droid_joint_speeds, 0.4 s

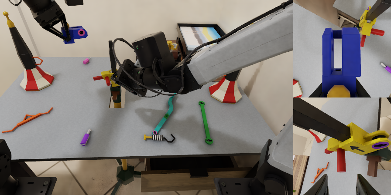R joints 55 93 49 17 6 57, 282 62 145, 59 67 -46, 19 -67 -72, 32. L joints -7 100 110 -85 19 50, 348 216 255, 20 -34 -92, -86 -52 1, 26. Camera -166 -14 465, 75 -2 -66, -1 -100 3

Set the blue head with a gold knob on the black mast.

[0.00, 0.00, 0.00, 0.00, 0.00, 0.00, 0.66, -0.26, 0.18, 0.38, -0.12, 0.06, -0.08, 1.00]
